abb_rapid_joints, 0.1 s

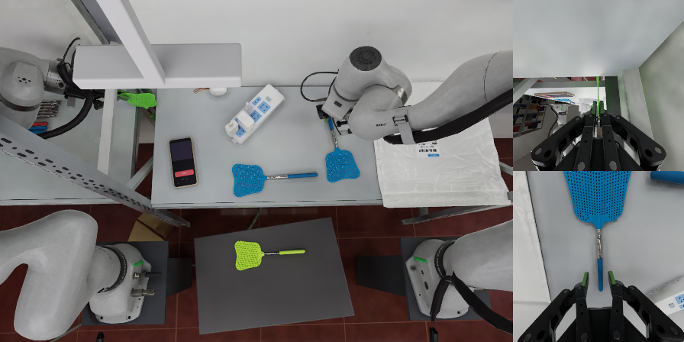R joints -7 27 38 -128 -31 146 -135, 460 -188 321, 1 0 -100, -18 98 0, 45. L joints -101 -56 118 -122 1 132 -68, 529 478 351, 0 -77 -63, 100 0 0, 10. Camera 19 66 1364, 25 0 -97, -2 -100 0
T_ROB_R: MoveAbsJ [-7.4,26.8,37.8,-127.7,-30.6,145.8,-135.2], vmax, fine, tool0;
T_ROB_R: g_MoveTo 45.2;
T_ROB_L: MoveAbsJ [-101.0,-55.6,117.8,-121.9,1.4,132.0,-67.9], vmax, fine, tool0;
T_ROB_L: g_MoveTo 10.2;

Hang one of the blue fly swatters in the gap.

T_ROB_R: MoveAbsJ [-5.2,30.5,35.3,-126.5,-33.1,147.6,-133.4], vmax, fine, tool0;
T_ROB_R: g_MoveTo 45.7;
T_ROB_L: MoveAbsJ [-98.3,-54.0,116.3,-120.7,0.8,128.3,-67.4], vmax, fine, tool0;
T_ROB_L: g_MoveTo 10.0;
